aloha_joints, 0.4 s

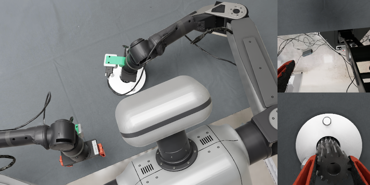R joints 20 162 -64 -31 -82 41, 361 -1 78, 13 22 -97, 86 -51 0, 42. L joints -28 129 -19 -1 87 -102, 129 229 166, -29 -4 -96, -11 -99 7, 97. Camera 67 83 1316, 16 -7 -98, -40 -92 0
[-0.494, 2.253, -0.329, -0.021, 1.519, -1.775, 1.00, 0.349, 2.826, -1.120, -0.538, -1.430, 0.708, 0.43]

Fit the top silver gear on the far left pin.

[-0.494, 2.253, -0.329, -0.021, 1.519, -1.775, 1.00, 0.356, 2.844, -1.139, -0.537, -1.430, 0.723, 0.28]
